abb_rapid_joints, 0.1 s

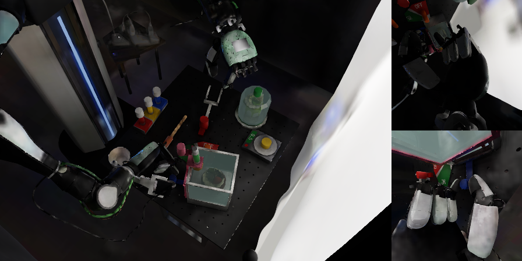R joints -45 -66 91 -78 69 -76, 478 -156 30, 35 15 -93, 37 -93 -1, 18, tips 42 95 67, 44 50 72, 24 75 5, 38 75 -8, 53 71 -22. L joints 0 -47 54 17 23 34, 446 132 173, -21 -59 -78, 94 -34 0, 35, tips 21 -103 76, 22 -42 77, 16 -73 12, 32 -74 0, 49 -73 -10. Camera 724 -396 902, -28 41 -87, 82 57 0
T_ROB_R: MoveAbsJ [-44.5,-66.4,91.5,-78.0,69.3,-76.3], vmax, fine, tool0;
T_ROB_R: g_MoveTo 18.2;
T_ROB_R: Set_thumb [42.4,95.5,66.5];
T_ROB_R: Set_index [44.2,49.5,72.2];
T_ROB_R: Set_middle [24.3,74.7,5.0];
T_ROB_R: Set_ring [37.6,74.8,-8.4];
T_ROB_R: Set_little [52.6,71.2,-21.9];
T_ROB_L: MoveAbsJ [-0.5,-47.5,53.9,17.0,23.2,34.4], vmax, fine, tool0;
T_ROB_L: g_MoveTo 34.6;
T_ROB_L: Set_thumb [20.7,-103.4,76.2];
T_ROB_L: Set_index [22.0,-42.4,77.4];
T_ROB_L: Set_middle [16.1,-73.3,12.4];
T_ROB_L: Set_ring [32.2,-74.0,0.1];
T_ROB_L: Set_little [49.2,-72.9,-10.0];

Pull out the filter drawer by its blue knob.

T_ROB_R: MoveAbsJ [-48.7,-61.9,84.9,-74.9,68.2,-80.4], vmax, fine, tool0;
T_ROB_R: g_MoveTo 0.0;
T_ROB_R: Set_index [44.2,49.6,72.1];
T_ROB_L: g_MoveTo 40.6;
T_ROB_L: Set_thumb [20.7,-103.3,76.2];
T_ROB_L: Set_index [22.1,-43.3,77.1];
